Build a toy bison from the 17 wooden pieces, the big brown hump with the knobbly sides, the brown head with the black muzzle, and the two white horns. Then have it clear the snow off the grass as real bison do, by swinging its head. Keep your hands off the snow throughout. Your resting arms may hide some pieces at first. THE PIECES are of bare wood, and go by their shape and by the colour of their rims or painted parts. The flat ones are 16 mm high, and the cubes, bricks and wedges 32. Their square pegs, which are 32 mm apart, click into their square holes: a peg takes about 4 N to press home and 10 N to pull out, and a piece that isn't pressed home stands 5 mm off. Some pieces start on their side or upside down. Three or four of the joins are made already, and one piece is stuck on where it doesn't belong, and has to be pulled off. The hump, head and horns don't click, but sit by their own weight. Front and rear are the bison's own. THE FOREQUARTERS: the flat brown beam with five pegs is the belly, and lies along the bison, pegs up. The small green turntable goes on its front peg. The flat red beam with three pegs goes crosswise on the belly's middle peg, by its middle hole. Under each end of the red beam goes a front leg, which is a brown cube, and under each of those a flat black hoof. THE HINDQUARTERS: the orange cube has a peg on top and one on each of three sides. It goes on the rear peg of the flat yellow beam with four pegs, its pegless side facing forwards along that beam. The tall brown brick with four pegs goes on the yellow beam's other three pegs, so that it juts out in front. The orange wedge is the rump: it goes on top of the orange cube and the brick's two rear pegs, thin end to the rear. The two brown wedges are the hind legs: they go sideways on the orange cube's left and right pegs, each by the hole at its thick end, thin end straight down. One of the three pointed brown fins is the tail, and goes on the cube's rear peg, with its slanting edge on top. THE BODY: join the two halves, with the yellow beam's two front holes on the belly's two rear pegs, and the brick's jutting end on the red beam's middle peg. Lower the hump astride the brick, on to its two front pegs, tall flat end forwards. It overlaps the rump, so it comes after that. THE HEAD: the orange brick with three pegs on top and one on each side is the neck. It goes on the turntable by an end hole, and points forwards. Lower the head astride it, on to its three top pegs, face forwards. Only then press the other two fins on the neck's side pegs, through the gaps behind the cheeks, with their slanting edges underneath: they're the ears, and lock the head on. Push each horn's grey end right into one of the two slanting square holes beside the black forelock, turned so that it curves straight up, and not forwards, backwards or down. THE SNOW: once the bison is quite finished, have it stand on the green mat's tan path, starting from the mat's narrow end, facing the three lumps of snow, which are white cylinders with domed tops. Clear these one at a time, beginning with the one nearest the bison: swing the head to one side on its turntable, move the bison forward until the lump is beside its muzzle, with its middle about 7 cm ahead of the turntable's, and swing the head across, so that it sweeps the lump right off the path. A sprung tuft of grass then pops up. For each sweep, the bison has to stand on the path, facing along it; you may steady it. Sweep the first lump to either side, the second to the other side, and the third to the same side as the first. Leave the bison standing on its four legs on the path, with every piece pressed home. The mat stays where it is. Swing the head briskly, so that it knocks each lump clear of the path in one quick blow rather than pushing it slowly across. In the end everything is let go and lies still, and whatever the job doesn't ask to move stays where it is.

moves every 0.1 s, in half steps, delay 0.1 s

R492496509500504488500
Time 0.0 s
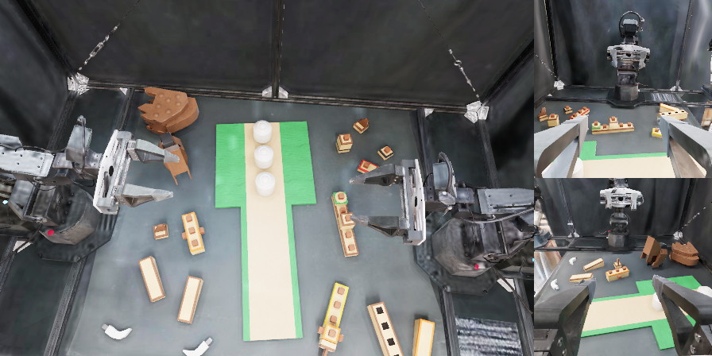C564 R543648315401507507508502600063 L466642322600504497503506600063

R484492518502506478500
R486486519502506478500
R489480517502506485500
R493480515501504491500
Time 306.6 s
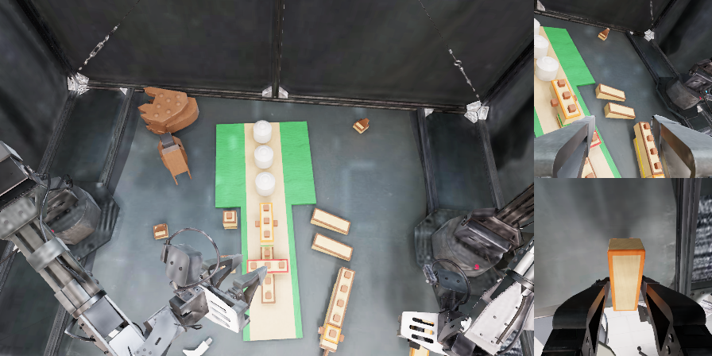C564 R585698257501600500596499473031 L499658289564542565424548544050

R419450501498506503490
R421456502496506502490
R420458504496506502490
R416460506499506502490
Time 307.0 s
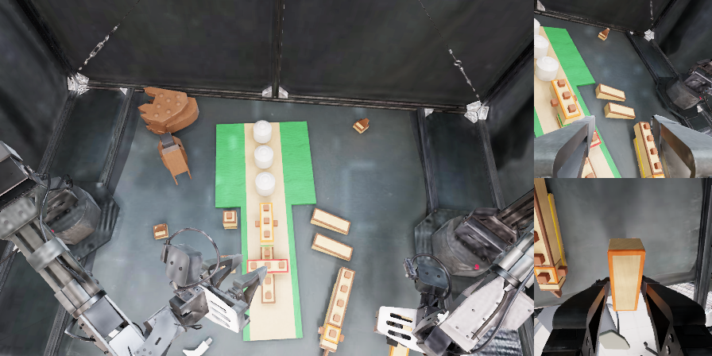C564 R572691257500600500596499471031 L499658289564542565424548544050

R416462506499506502490
R415466508498506503490
R416468509498506503490
R441474508498504503490
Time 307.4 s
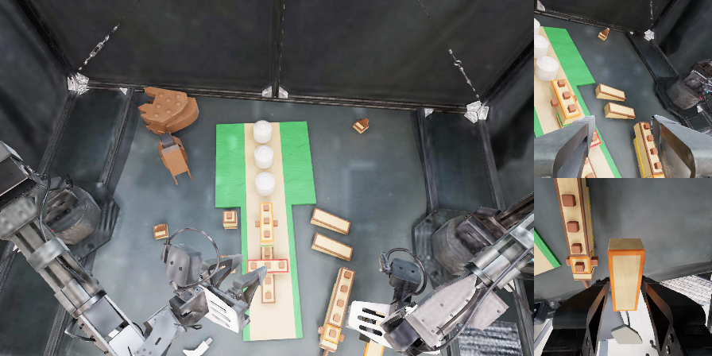C564 R559687258501600500595499468031 L499658289564542565424548544050

R449488510498504503490
R450498511497506505490
R448500515497506505490
R463494510497504505490
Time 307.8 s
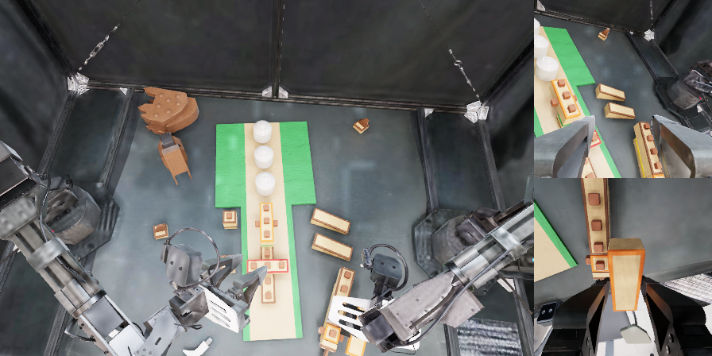C564 R552688260502600500594499467031 L499658289564542565424548544050

R474498507497504505490
R480502506
R483506508
R486510510
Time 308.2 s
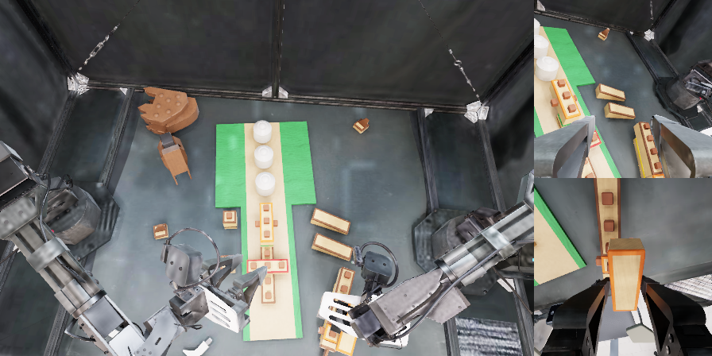C564 R548689261500600499594500466031 L499658289564542565424548544050

R491510511
R491508511
R491510511
R492508509
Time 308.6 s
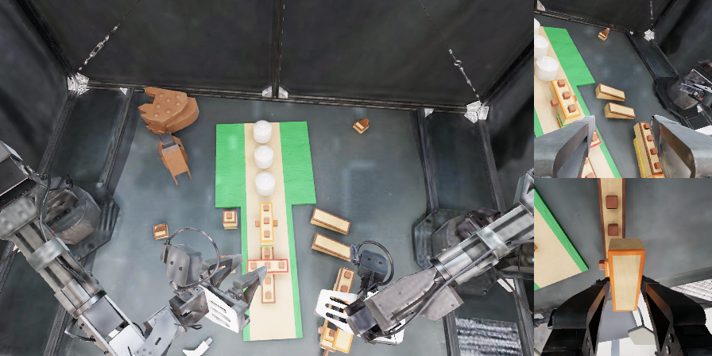C564 R547692263500600499594500466031 L499658289564542565424548544050

R494502506
R495496504
R495494504
R494494506
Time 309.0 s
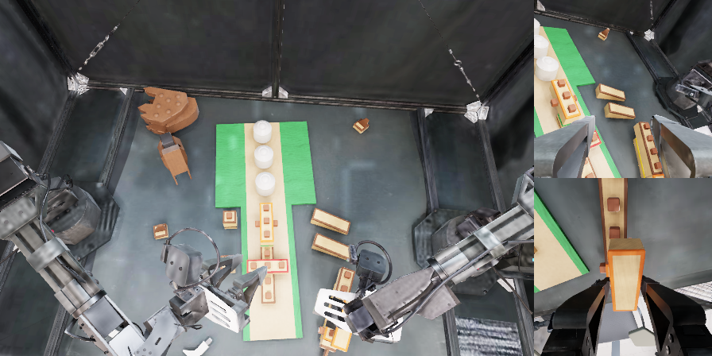C564 R547693263500600499594500465031 L499658289564542565424548544050

R495494504
R495494504
R495494504
R495494504
R495494504
R495494504
R496496502
R497494501
R497494501
R497494501
R497494501
R497494501
R497494501
R497494501
R497496501
R497496501
R498496499
R498496499
R496504502
R497510505
R496514507
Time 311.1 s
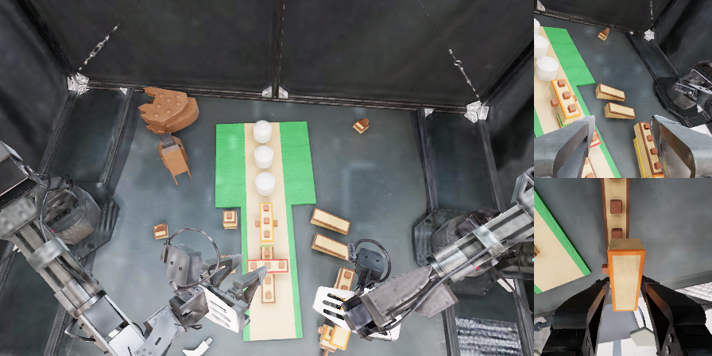C564 R546693264499600499594500465031 L499658289564542565424548544050

R497516508
R497518508501498498490
R500520507
R500518507
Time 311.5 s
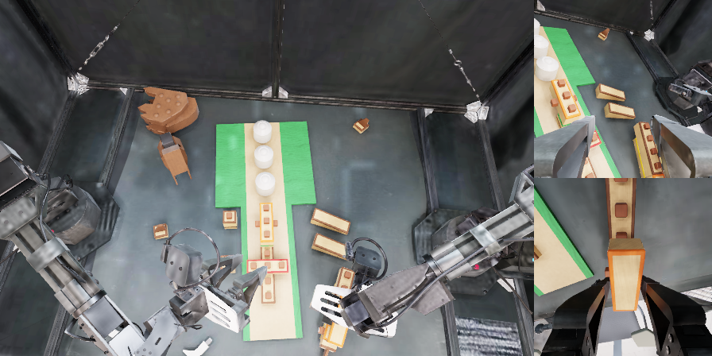C564 R546695265499600498594501465031 L499658289564542565424548544050

R501514503
R501508503
R502506501
R502506501
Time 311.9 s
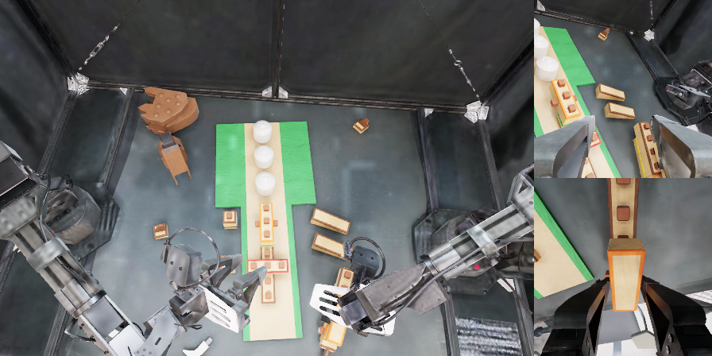C564 R545696266499600498594501466031 L499658289564542565424548544050

R502506501
R502506501
R502506501
R503506502
R503506502
R502506501
R502504501
R502504501
R502504501
R501508503
R502514504
R501516506
R501518506
R500514504
R501510503
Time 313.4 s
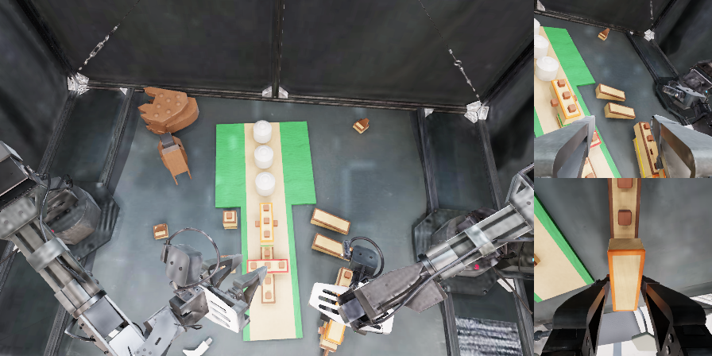C564 R545698266499600498594501466031 L499658289564542565424548544050

R502512501
R502518501
R502516501
R502510501
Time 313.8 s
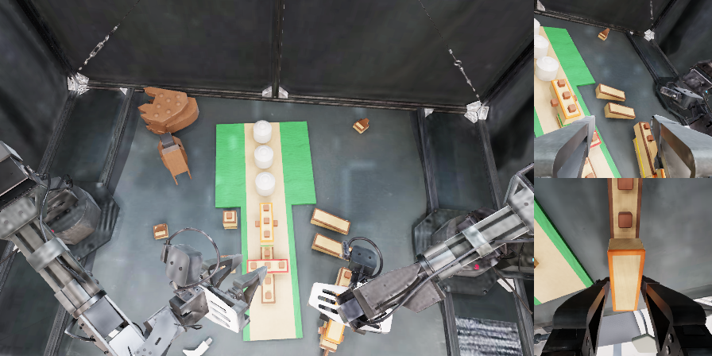C564 R545700267499600498594500465031 L499658289564542565424548544050

R503508499
R502508501
R503506499
R502504501
R502504501
R503504499
R503504499
R503504499
R503504499
R503504499
R502504501
hold
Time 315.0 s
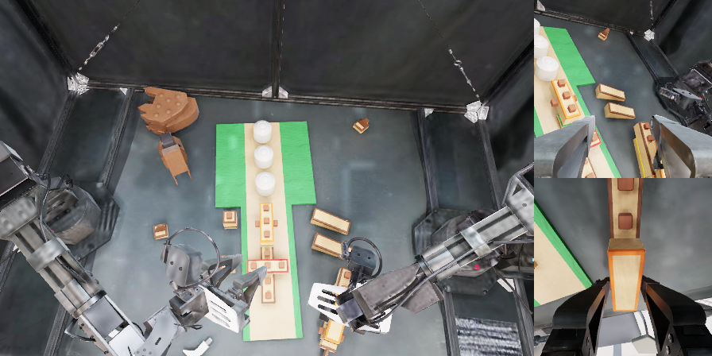C564 R545700267499600498594500465031 L499658289564542565424548544050

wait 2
R506512501
R512520503502498497490
R514526504503500495490
R517530506503500492490
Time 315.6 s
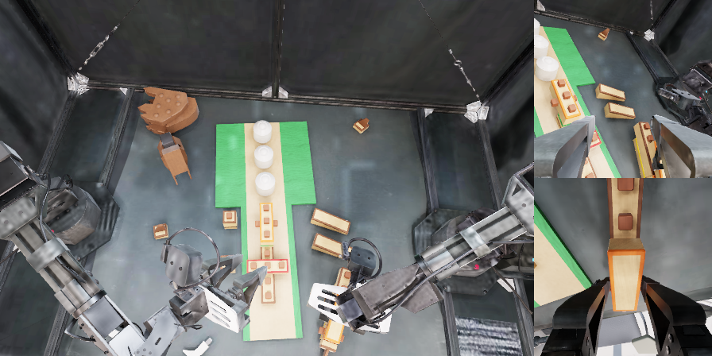C564 R545701267499600498594501466031 L499658289564542565424548544050

R519530507504500490490
R517526506504500490490
R516520505504500493490
R515520507504500493490
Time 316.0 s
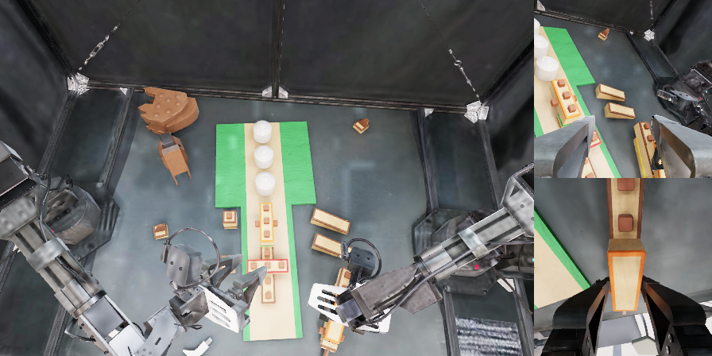C564 R546702267499600498594500466031 L499658289564542565424548544050

R515520507504500493490
R508510503502500497490
R503504502501500498490
R502500501
R500498500500500500490
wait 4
R502500501500500500517
R500500500500500500517
R500468500500500500515
R500438500
R497412508500500504509
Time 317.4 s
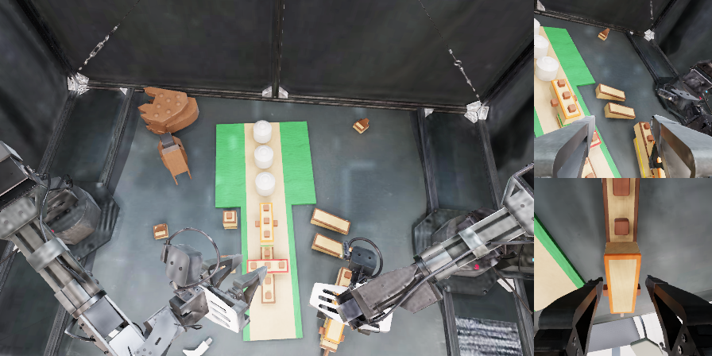C564 R547701267501600499594499466047 L499658289564542565424548544050

R498402518499498506509
R503428540499500506511
R508458559500502504507
R505480545
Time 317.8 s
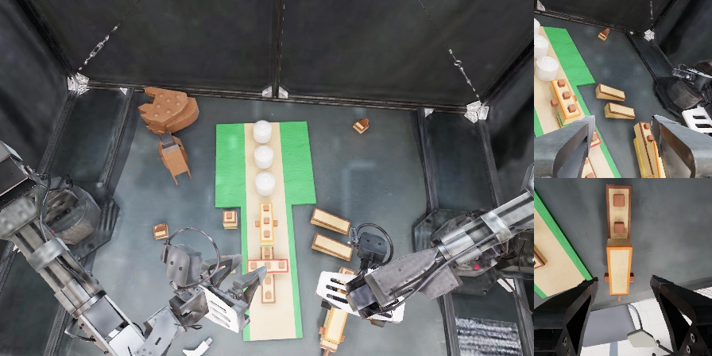C564 R548689272501600499594499467059 L499658289564542565424548544050

R510502541
R510514537
R507516538
R503510525
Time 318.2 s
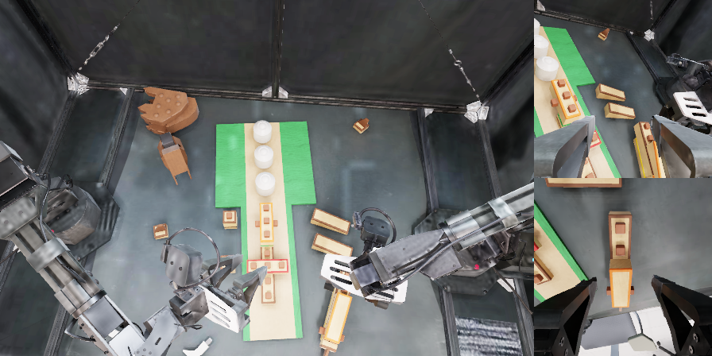C564 R551690279501600499594499466061 L499658289564542565424548544050

R499512513
R497516505
R495516504
R496518502
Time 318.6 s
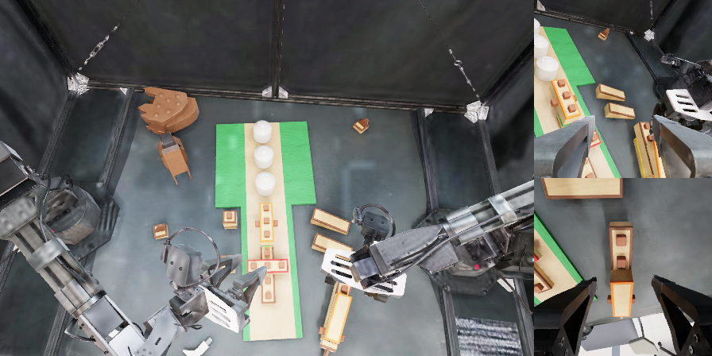C564 R551692281500600499594500466061 L499658289564542565424548544050

R496518502
R496518502
R496520502
R496516502
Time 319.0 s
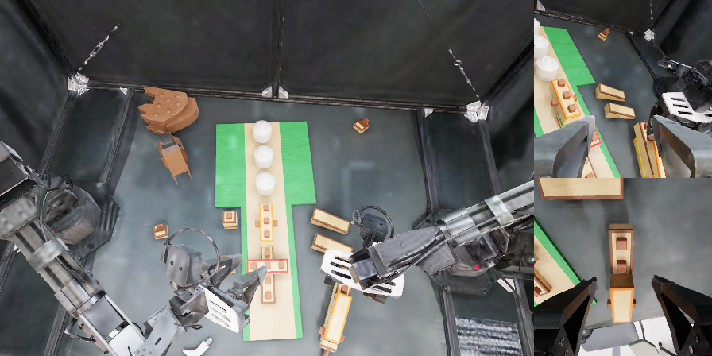C564 R551695282500600499594500466061 L499658289564542565424548544050

R496508502
R498504503
R496502502
R496502502
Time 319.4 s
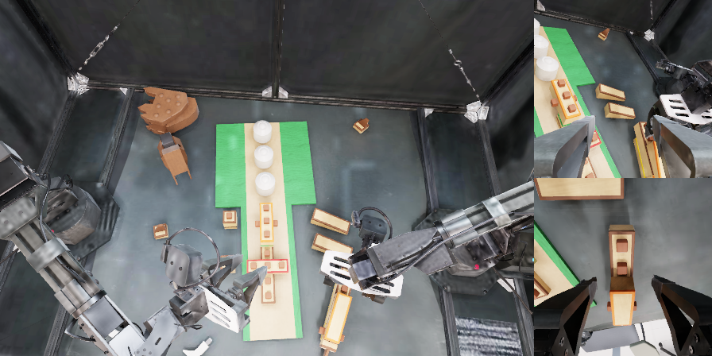C564 R551697282500600499594500466061 L499658289564542565424548544050

R496502502
R496502502
R496502502
R496502502
R496502502
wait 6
R498518499
R499532502
R500536500
R502524501
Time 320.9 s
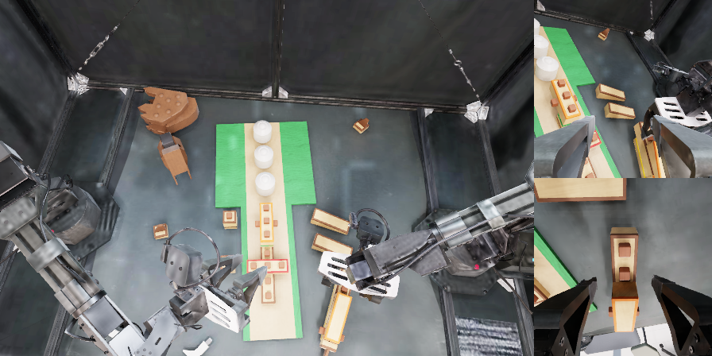C564 R551700282499600499594500466061 L499658289564542565424548544050

R502520501
R503522502
R502520501
R502518501
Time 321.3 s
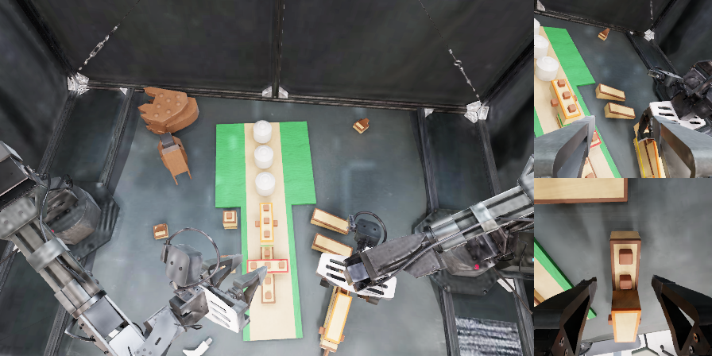C564 R551704282499600499594500466061 L499658289564542565424548544050

R502518501
R503518499
R503518502
R502512501
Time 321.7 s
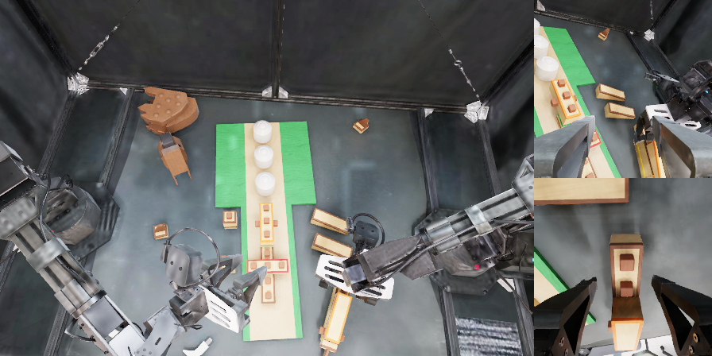C564 R550707282499600499594500466061 L499658289564542565424548544050

R503506502
R504502500
hold
hold
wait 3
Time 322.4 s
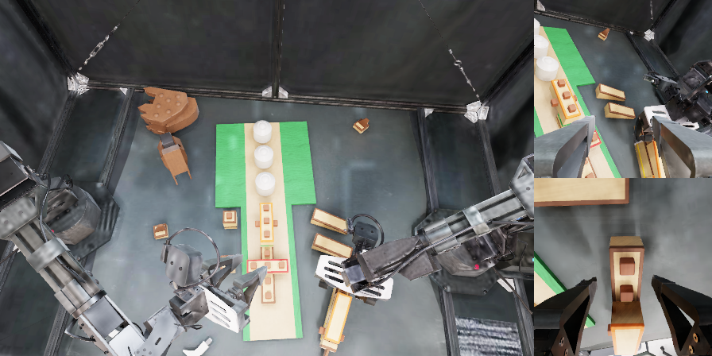C564 R550708282499600499594500466061 L499658289564542565424548544050

hold
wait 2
R500500500500498500460 L478494510
R500500500500498500460 L456488517
R500470500500498500460 L440480521
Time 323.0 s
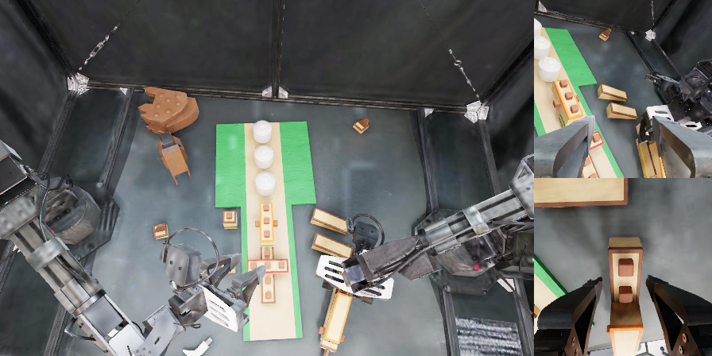C564 R551708282500600499594500466039 L497658290563542565423547544050

R498440499500498500470 L433476520
R494442499499498502470 L454482514
R467440493500492504470 L459486512
R445436489499484506490 L457488516
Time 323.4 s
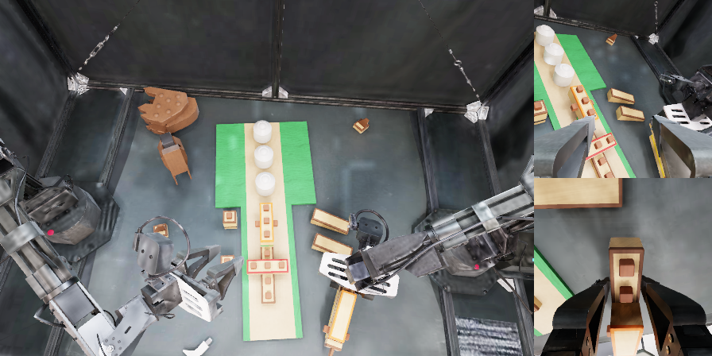C564 R552702283502600500595498467031 L488655293564542565424547544050

R435430488499480506490 L454484516
R426442489498484503490 L446482518
R422452489499486502490 L438484520
R418458489499488502490 L434482522
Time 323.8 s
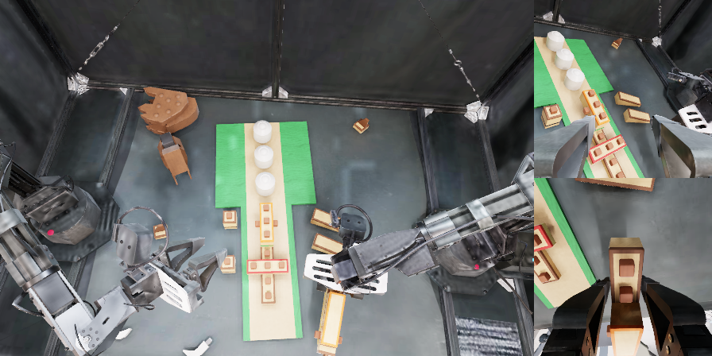C564 R542693281501600499598499478031 L481653295564542565424548544050

R416460488499488502490 L431484523
R415464489499488502490 L454490516
R413466493500488504490 L479496508
R413470493498486503490 L492502505
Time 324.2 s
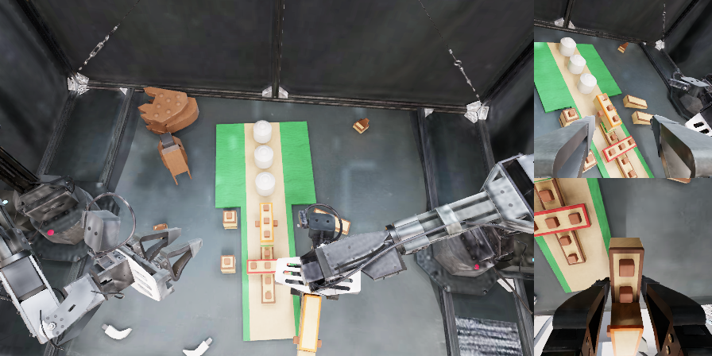C564 R529688279502600500599498487031 L471650298564542565424548544050

R414472494498486503490 L495502504
R438478497498492503490 L496502502
R447490502500488504490 L496502502
R449498506499484506490 L496502502
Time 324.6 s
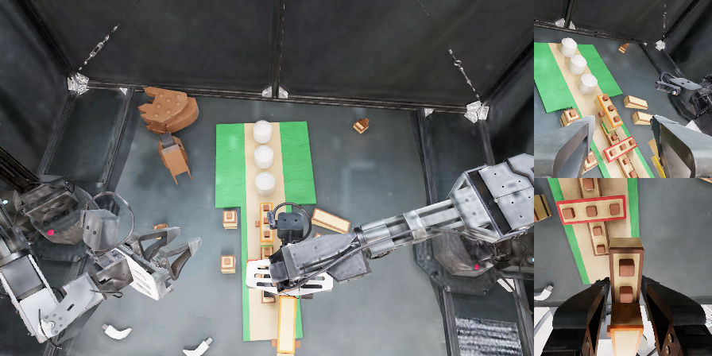C564 R517686279502600499600498495031 L471650299564542565424548544050

R450502509499484506490 L496502502
R462504512499492506490 L496502502
R475504513 L496502502
R482502510
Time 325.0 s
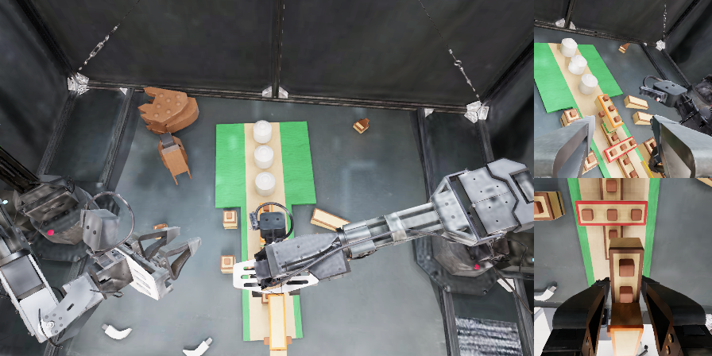C564 R512689280502600499600498503031 L471650299564542565424548544050

R485502509
R490506508
R492508509
R495508508
